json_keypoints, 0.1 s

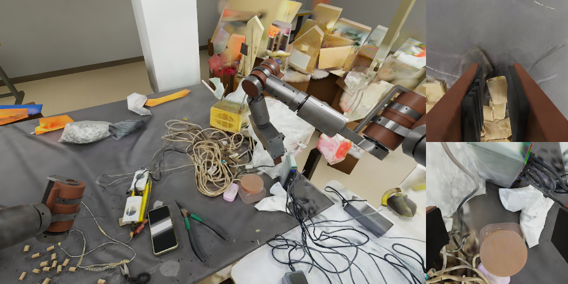R 669 -213 194, 8 -37 -93, -97 -23 1, 72. L 398 683 21, 0 0 -100, -61 -79 0, 15. Base. Camera 152 0 691, 76 -1 -65, -2 -100 -1
{"right": {"points": [659.4, -168.4, 305.2, 713.2, -202.1, 193.4, 623.9, -223.2, 194.5]}, "left": {"points": [398.1, 683.6, 141.3, 387.8, 669.6, 21.2, 409.1, 697.3, 21.3]}, "base": [0.0, 0.0, 0.000]}

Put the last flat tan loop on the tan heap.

{"right": {"points": [659.3, -168.5, 305.1, 713.0, -202.1, 193.3, 623.8, -223.3, 194.5]}, "left": {"points": [397.6, 684.1, 153.4, 388.0, 671.0, 33.4, 407.9, 697.0, 33.4]}}
